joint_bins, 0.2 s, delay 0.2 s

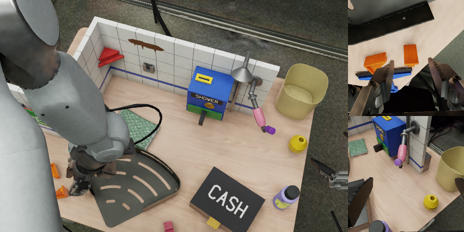R joints -67 30 27 116 43 -29 -36, 454 -143 252, 50 71 -50, 82 -57 0, 100. L joints 125 63 -31 -115 -98 40 -3, 227 413 61, -26 42 -87, -86 -52 1, 43. Camera 83 78 994, 41 14 -90, 32 -95 0

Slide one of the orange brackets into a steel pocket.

128 128 128 128 128 128 128 255 136 134 135 132 123 116 126 112
